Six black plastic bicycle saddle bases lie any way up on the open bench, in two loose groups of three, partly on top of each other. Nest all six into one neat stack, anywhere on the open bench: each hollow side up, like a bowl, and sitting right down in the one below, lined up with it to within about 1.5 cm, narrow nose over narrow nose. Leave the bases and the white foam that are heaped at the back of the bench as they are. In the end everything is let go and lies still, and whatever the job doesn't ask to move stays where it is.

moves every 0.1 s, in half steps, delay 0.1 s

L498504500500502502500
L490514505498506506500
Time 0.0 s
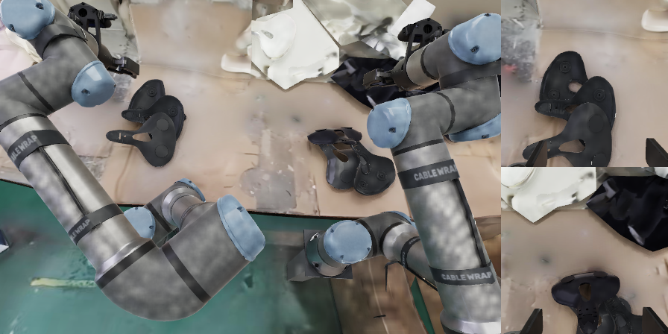C563 R594634383502586551600502493088 L412636396502587549600501494088

L480532509497514512500
L469552514493524520500
L457574516490536531500
L447596519486546539500
L439614521482556545500
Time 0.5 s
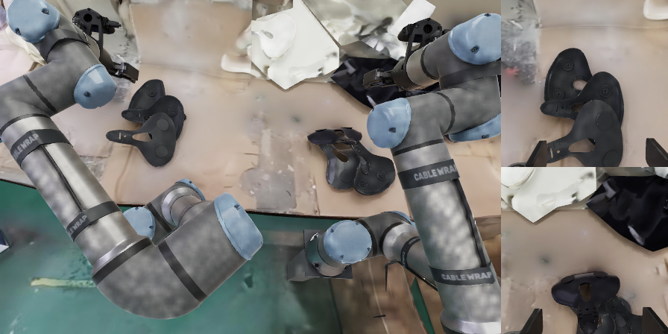C563 R594634383502586551600502493088 L407643398499589546598510483088

L433630519480564549500
L431644518477570553500
L433654513473576555500
L436658507471578558500
L442660501467582558500
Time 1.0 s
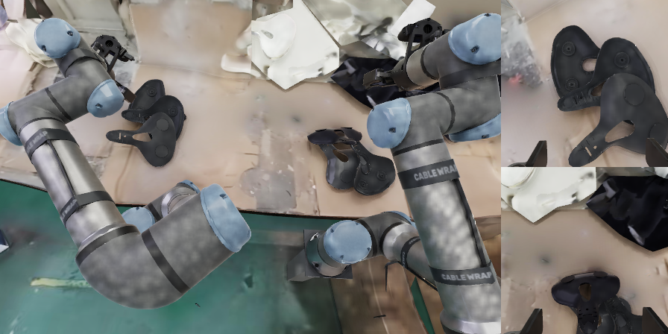C563 R594634383502586551600502493088 L397664401489592538580531449088

L448658493465582556500
L453654486463582554500
L459646480463580552500
L467636474464576548500
L473622471466570544500
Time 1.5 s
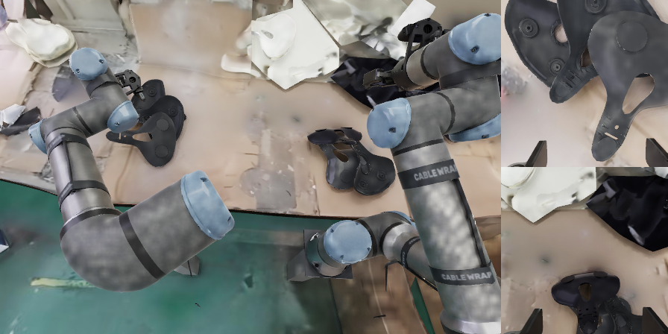C563 R594634383502586551600502493088 L390687399476593528541536416088

L478606469468562538500
L482588471472552531500
L487570475475542525500
L491550480481530519500
L495532486489520513500
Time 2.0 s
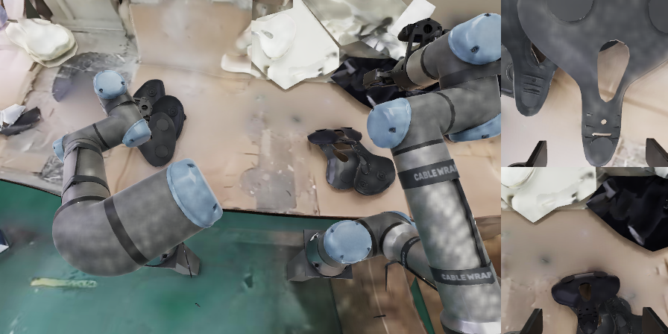C563 R594634383502586551600502493088 L387701395467592522510527404088

L498518492492512506500
L498510496496506504500
L500504498
hold
hold
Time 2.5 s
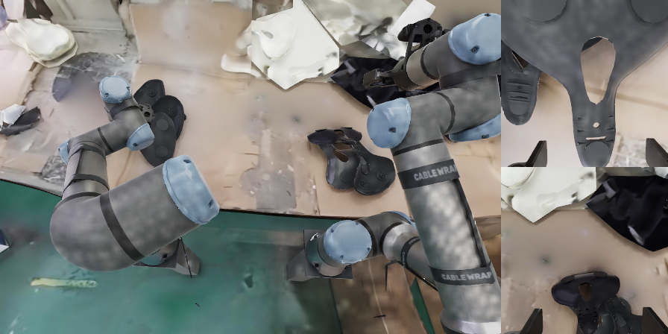C563 R594634383502586551600502493088 L387703394465591521504524403088

hold
hold
hold
R496494500499500510500 L498510502
R494490500497500520500 L496520504
R484480503496498530500 L492528506
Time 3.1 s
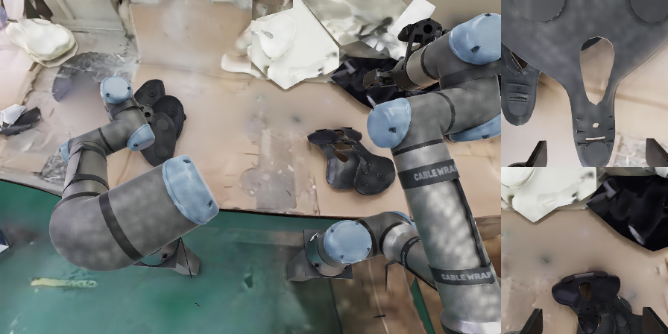C563 R594634383500586551600504493088 L387703394465591521504524403088

R476474507496496536500 L492534508502502500500
R478476507498498540500 L490536508
R482482507500498542500 L491538510
R490486505504500542500 L489538511
R494492502506500542500 L489538511
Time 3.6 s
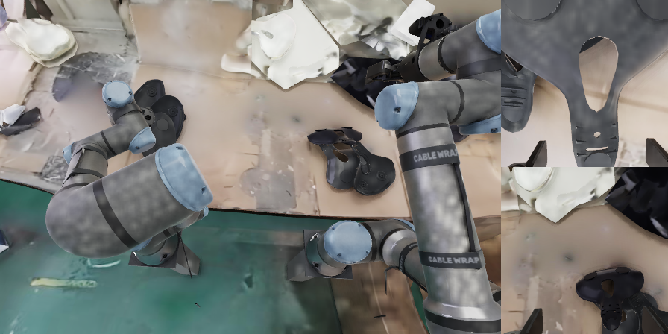C563 R591631384483585549597523494088 L386709396465591522503525403088

R496494502510498542500 L486538509
R498498502510498542500 L486538509
R498498502512496541500 L484540509
R498498502514496541500 L484540509
R498496502518496541500 L486538509
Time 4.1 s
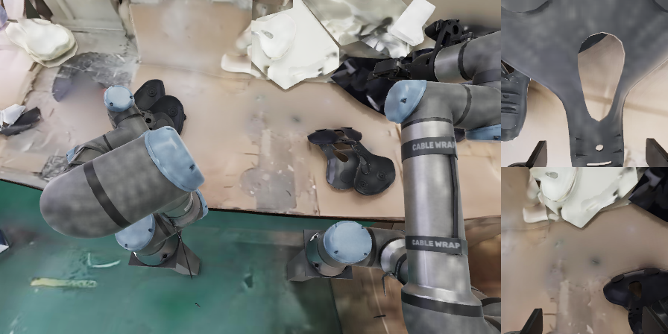C563 R590630384464577553590544497088 L384714397465591522503525403088

R498496502520496539500 L486534509
R498496502522494539500 L490528507
R498498502524492539500 L492520506
R500498502526492537500 L494514504
R500498500526490537500 L496508502
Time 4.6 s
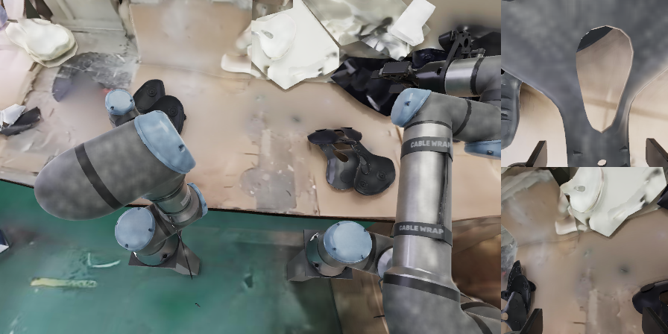C563 R590630384448562559579561505088 L382719398465591522503525403088

R500496500528488535500 L498504502500500498460
R500496500530488535500 L498502500500500498460
R500496500532486534500 L498502500500500498460
R500496500532484534500
R500496498534482532500 L500494500500500500460
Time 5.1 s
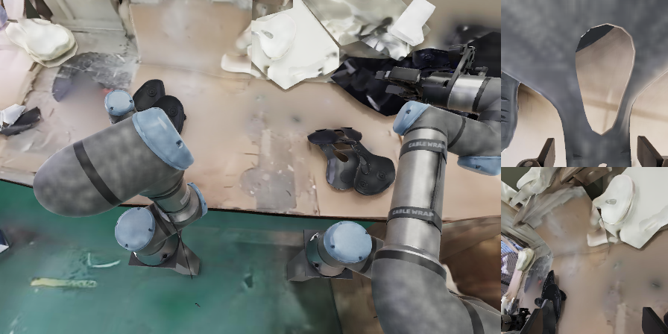C563 R590629385435542563566573520088 L382719398466591522503524403063

R500498498534482532500 L500488502500500500460
R490490501536476532500 L500476502500500500460
R480484501536472532500 L500464502502500502460
R470476504538466532500 L500456502
R466472504538464532500 L500452502
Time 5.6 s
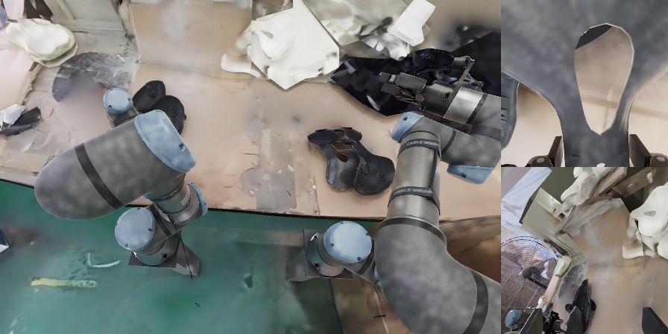C563 R588628385422518560549577540088 L382717398466591522503524403063

R462470504538460532500 L500448500
R460468504538458534500 L500448500
R460468504536456534500 L506448500506486496490
R460468504536454534500 L510450499513472489490
R462468504534452534500 L518452501519460483490
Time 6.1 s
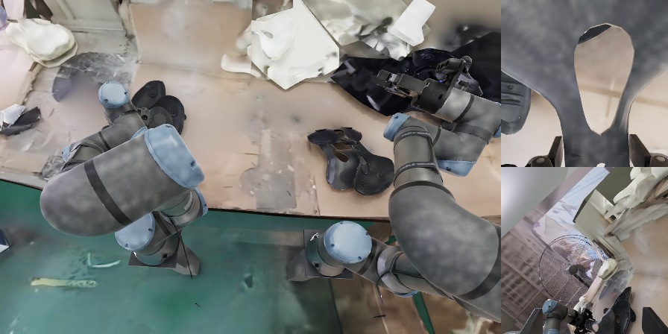C563 R582623386410493543525574563088 L382710398466591522506526404063

R462468504534450534500 L526456501523452479490
R464472504530452533500 L528462501523450479490
R468474504528456531500 L530468500523452479490
R474480503521464527500 L526474501519460483490
R480484503517470521500 L522480501515468487490
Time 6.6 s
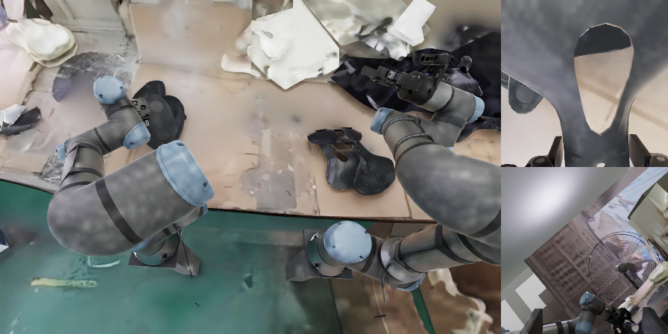C563 R577618386405473518496564577088 L386704398470592525532534411063

R488490503513480515500 L514486499510478492490
R492494502508488510500 L508490500506486496490
R496496500504494506500 L504494500504494498490
L502496502
L502496502
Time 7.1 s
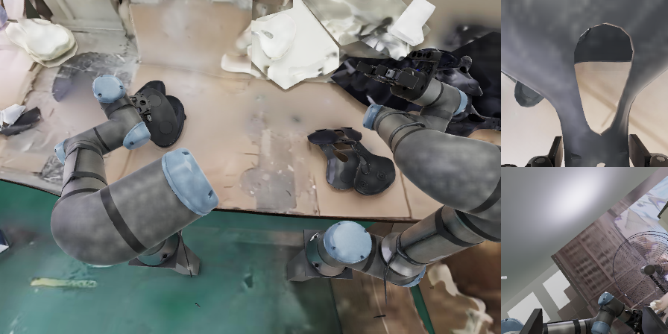C563 R575617386406466508485560579088 L387703398471592526541536416063

hold
hold
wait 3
L506500502502498498490
L520498509506496492490
L543494522513494483490
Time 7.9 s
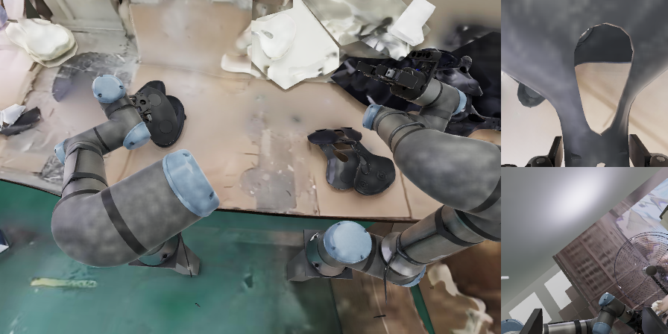C563 R575617386406465508485560579088 L388702398471592527541537417063

L574486536521490473490
L607476549530486460490
L637462559535482448490
L668446566539480436490
L696430564540478424490
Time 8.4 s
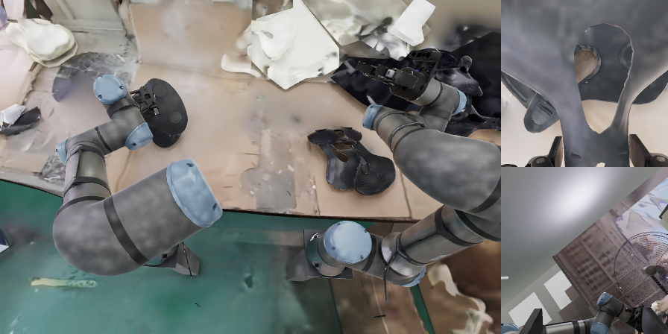C563 R575617386406466508485560579088 L402699405486591538553539425063

L719412559540478414490
L737394548535478404490
L686414533526484423490
L693400520520486417490
L700386504514490411490
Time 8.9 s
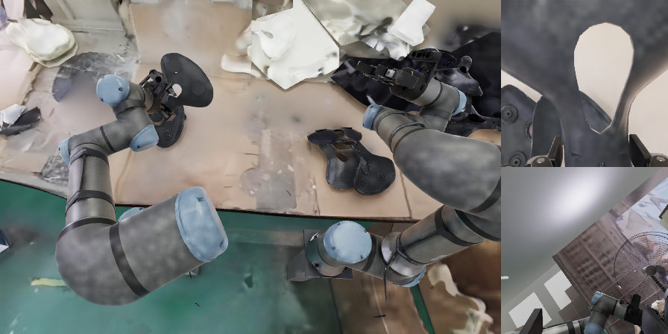C563 R575617386406466508485560579088 L433687412519581555575524438063

L720364489509492401490
L676388487506494420490
L681376471500498416490
L678368457494500414490
L683354441489504408490
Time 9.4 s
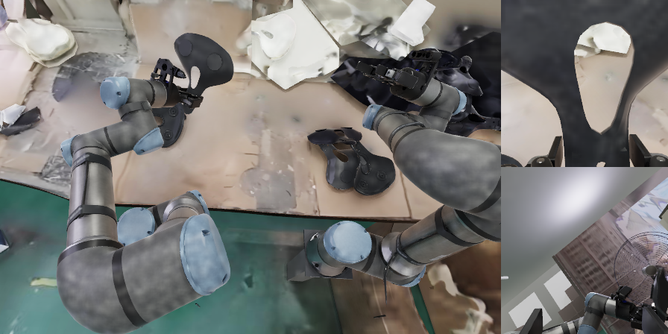C563 R575617386406466508485560579088 L462669411550563559581491441063

L681344427483508407490
L668346417479512411490
L646356414478516419490
L620372418478516431490
L593396429481514445490
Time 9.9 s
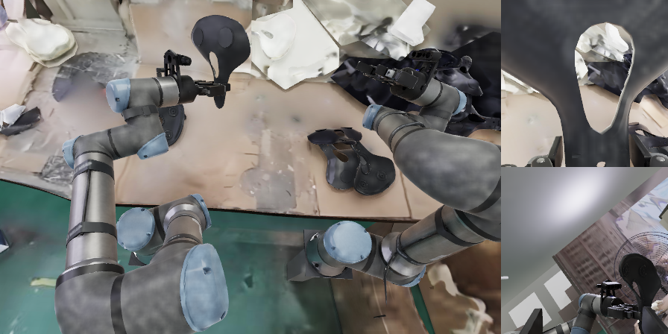C563 R575617386406466508485560579088 L487647400577539551564452441063

L565422447486512461490
L540450464491508474490
L523470479495504484490
L511484489498502492490
L506492496
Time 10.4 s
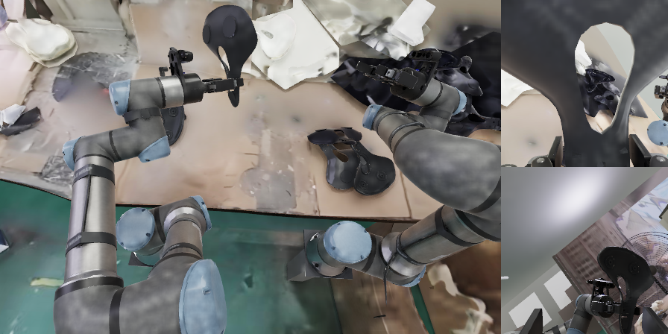C563 R575617386406466508485560579088 L495638393584528546552439441063

L504496498
hold
hold
hold
R488504509500494500500
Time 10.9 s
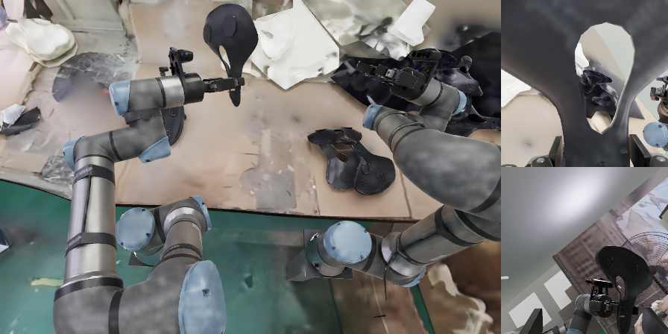C563 R575617386406466508485560579088 L495637393585527545552438441063

R456510532500484500500
R403522563500466500500
R338536590500448500500
R271554604500430500500
R302548584500442500500
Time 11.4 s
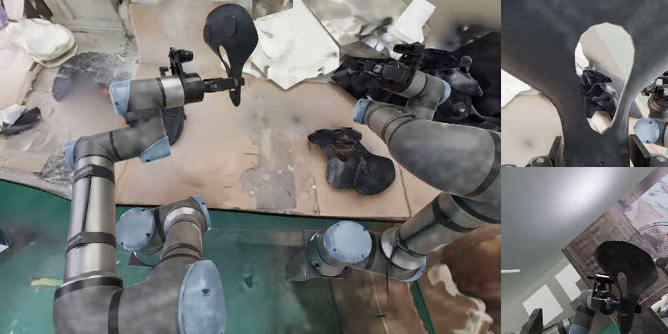C563 R562620395406466494473560576088 L495637393585527545552438441063

R261560572500434500500
R232572554500432502500
R282560535500444502500
R263568518500442502500
R276566499500448502500
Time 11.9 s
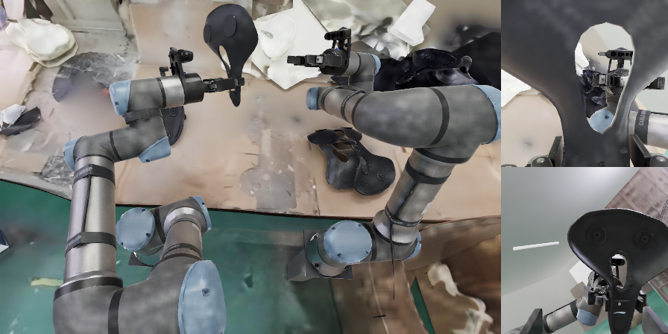C563 R527629404414465464450559563088 L495638393585528545552438441063

R309558492500456500500
R361544489500468500500
R413528490500480500500
R454516494500490500500
R478508497
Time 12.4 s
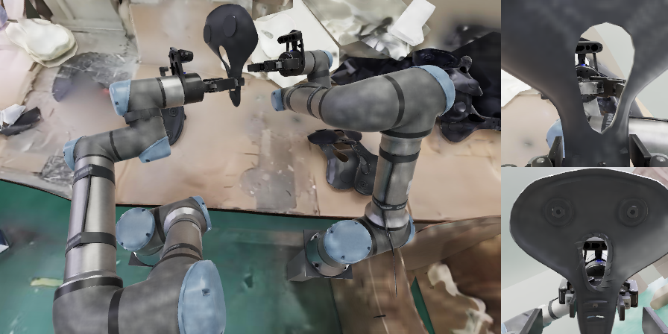C563 R505635403422465449439559553088 L495638393585528545552438441063

R490504499
R494502498
hold
hold
hold
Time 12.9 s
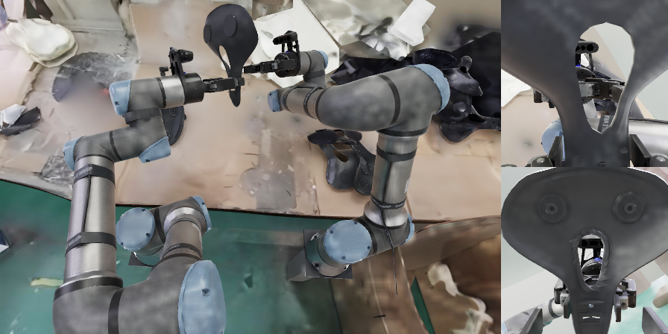C563 R503636403422465448438559552088 L495638393585528545552438441063

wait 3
R496496494 L510504505
R489492489 L519508511
R489492489 L519508511
R483488483 L527512513
R479486481 L531514514
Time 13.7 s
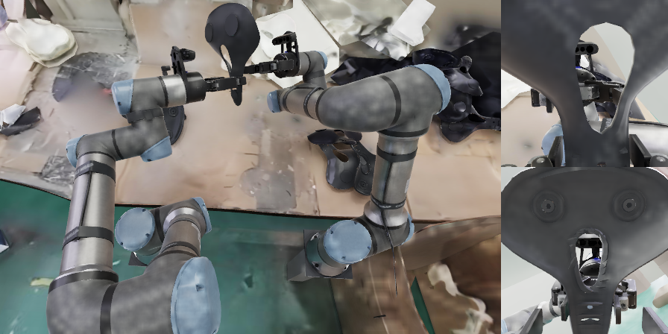C563 R502636402422465448439559552088 L497638394585527546552438441063

R483488485 L527512513
R481488485 L527512513
R479488485 L525512513
R481490487 L521510511
R485492489 L516510507
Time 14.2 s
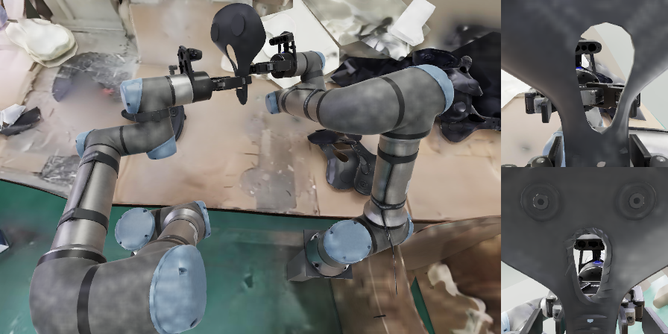C563 R499634400422465448439559552088 L501639396585527546552438441063

R490494493 L512508505
R494494494 L508504504
R496496496500500500460 L506504502
R498496496500500500460 L504502502
R498496498500500500460
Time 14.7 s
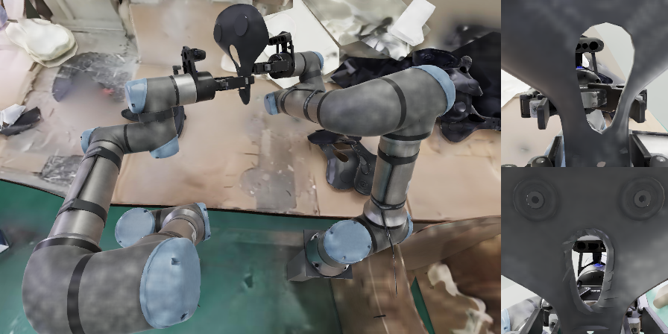C563 R498634399422465448439559552088 L502640397585527546552438441063

R498496498
R500498498502500502460
R502498498502500500460
R500500498502498500460 L500502498500500500525
R500500498500498500460 L500502498498500500525
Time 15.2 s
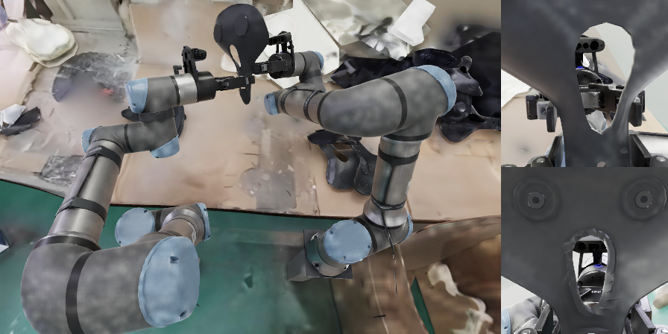C563 R498633399422465448439559552072 L503640397585528546552438441063

R500500500 L494500496498500500525
R500500500 L488498495498500500525
L477494489500500500523
L469490484500500500507
L465488480
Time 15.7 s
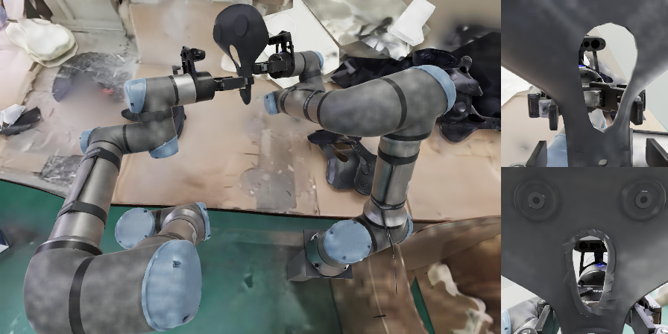C563 R498633399422465448438559552072 L501639396585528545552438441087

L461488478
L459488478
L459486478
L457486476
L459486476
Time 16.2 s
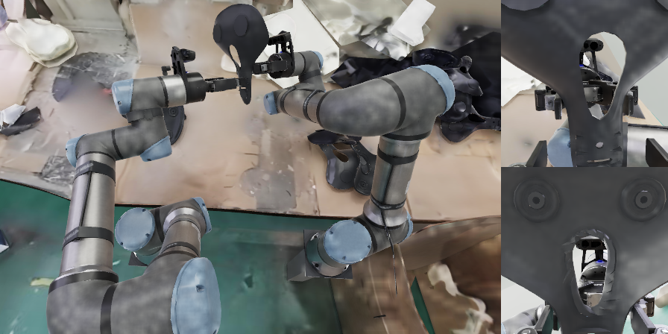C563 R498633399422465448438559552072 L495638393585528545552438441087

R500512502497508486490 L457490478511500511500
R500524504495514472490 L455494482521498525500
R500532506490522456490 L457500488530500539500
R500538506487524449490 L458506492536502548500
R500538506483526443490 L462512498539508552500
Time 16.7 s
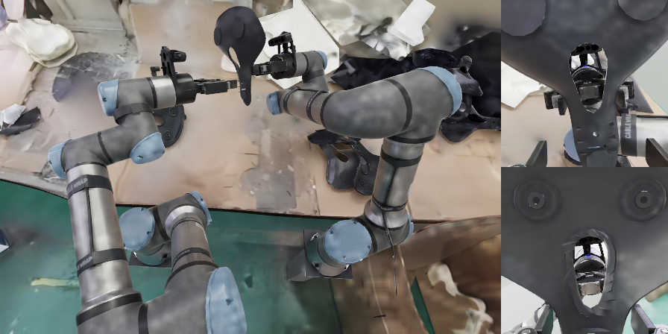C563 R498636399416473453449567553072 L489637391581533548558449436087

R500538506483528441490 L464516502539512554500
R500536506481528441490 L468518504537516554500
R502536506481528441490 L472518505537518554500
R502534504479526441490 L474516505535522554500
R502532504479526439490 L478516505535524554500
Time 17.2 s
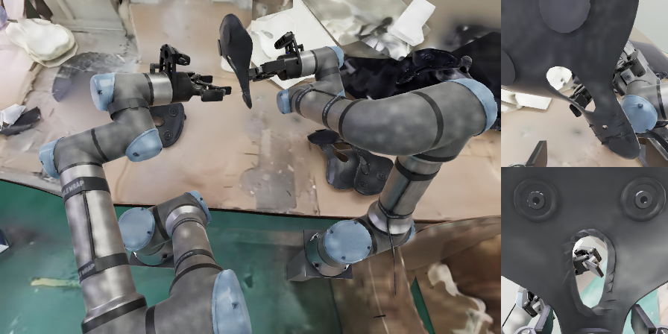C563 R497642401406497467480583551072 L484639391574545550563481425087

R504530504479526439490 L478514505533526552500
R504528502479526439490 L480514505533528552500
R504526502479526439490 L482514505533530552500
R504522500479524439490 L484512505533530550500
R504520502481524439490 L484512503531532551500
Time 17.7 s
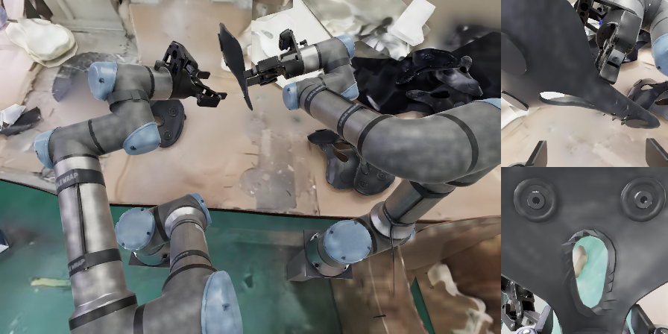C563 R498646401405524479514590542072 L481641392567556549553511416087

R504518502481524439490 L486510503531534551500
R504516500483524439490 L486510503531534551500
R504514500485524437490 L488510503531536551500
R504514500487526437490 L488510503529536549500
R504512500489524438490 L488508503528536547500
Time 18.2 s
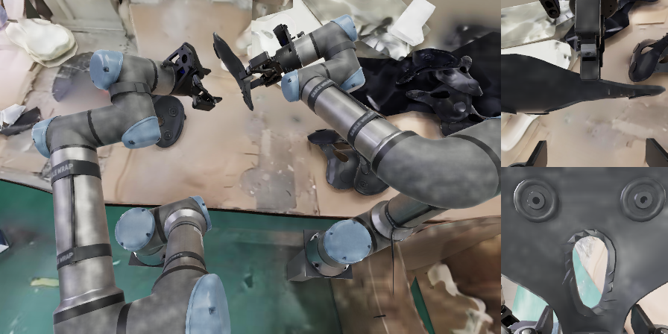C563 R498649402416552487547583530072 L479642393559565548532536412087

R504510500492520452490 L492506500522530537500
R506508500496518454490 L492506500520528535500
R506508500498516456490 L492506500518526533500
R504506500498514460490 L492506500516524529500
R504506500500516458490 L492506500516526531500
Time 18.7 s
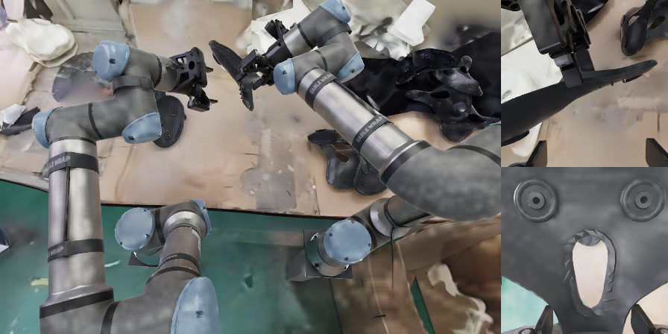C563 R498651402431572492569569521072 L478643393553570547510550414087

R504506500502516458490 L492506500516526531500
R504506502502516458490 L492506500518526531500
R504506502504514460490 L494506500516526529500
R504506502506514464490 L494506502515524527500
R504506500506512466490 L494506502513522525500
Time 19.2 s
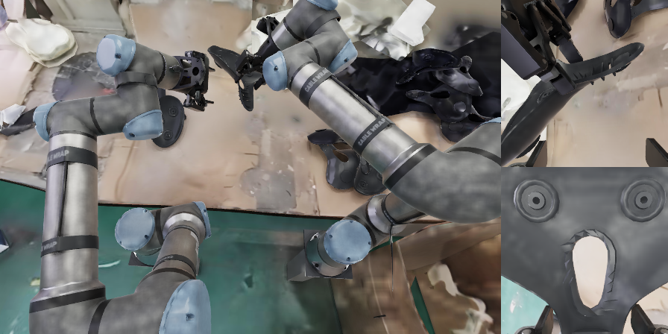C563 R499652403447585497584553515072 L477644393548574546490557419087

R504506500507510472490 L492506502511518521500
R502506500507510476490 L492504500509514518500
R502506500505508482490 L492504500507512514500
R502504500505506488490 L494504500505508510500
R502502500504504492490 L496504500502506506500
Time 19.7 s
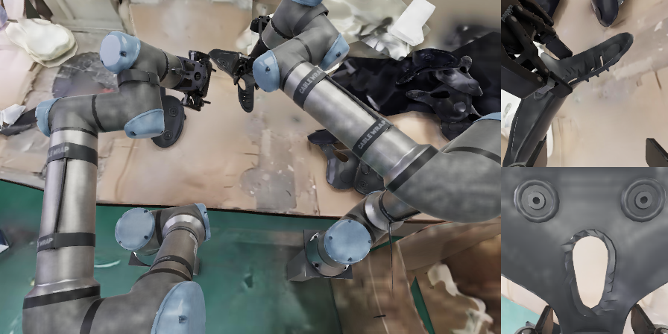C563 R499654403459591503591541512072 L476645393544576547478560423087

hold
hold
hold
hold
hold
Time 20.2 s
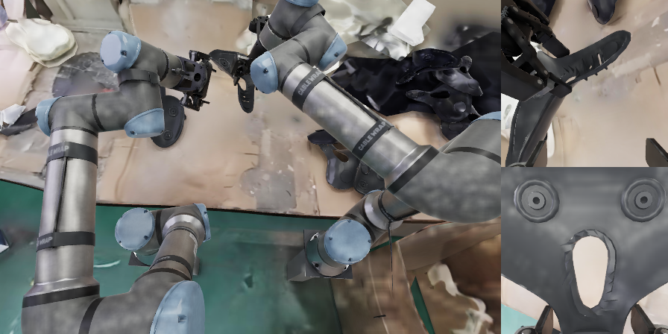C563 R499654403461592504592539512072 L475645394544577546476560424088

hold
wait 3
L481512517500496504500
L425550564497490512500
L338608622493480524500
L348604614491482522500
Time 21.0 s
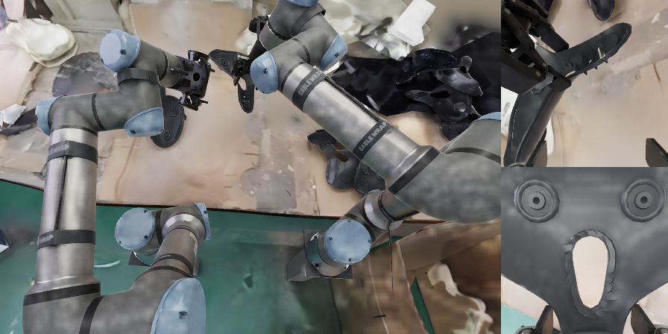C563 R499654403461592504592539512072 L471648398541578547476559423088

L267656640486474533500
L313626602487480527500
L239674607482474533500
L296638574483480525500
L233682564478476531500
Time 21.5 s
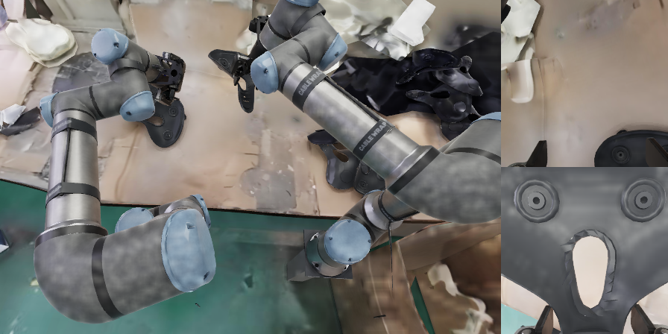C563 R499654403461592504591539512072 L439669416522586545477550416088

L294642541481482523500
L253672521475480525500
L314630507481486519500
L303640492479486519500
L335620482481488515500
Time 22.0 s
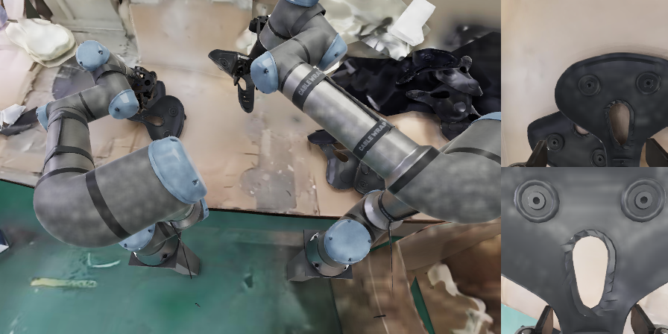C563 R499654403461592504592539512072 L406691421507593537480538410088

L379590484485490511500
L421560486490494507500
L457534490494496504500
L480518495
L490510497
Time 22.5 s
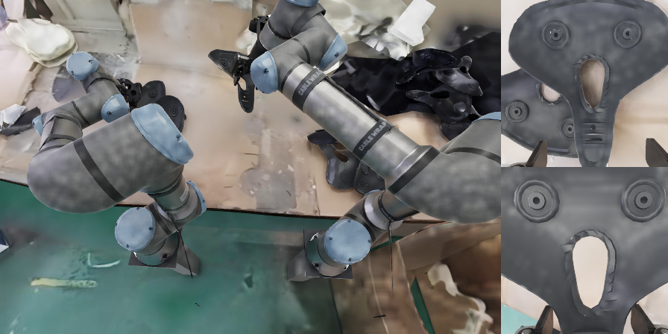C563 R499654403461592504592539512072 L391702419502595532482531407088

L496506498
L498504498
hold
hold
hold
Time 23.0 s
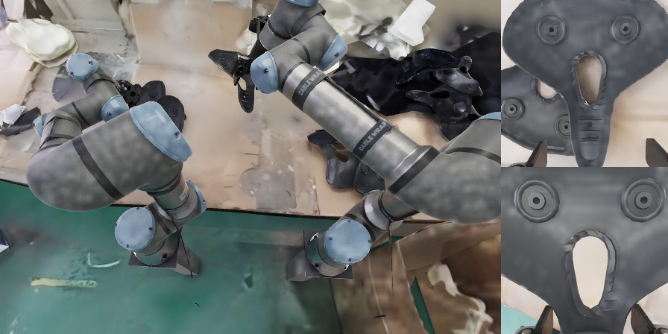C563 R499654403461592504592539512072 L390703419501595531482531407088

hold
R496530508500502494490
R491604526501510482490
R488702545502520464490
R495794554507528448490
R498756544508524456490
R512780535513526449490
R513702521510520463490
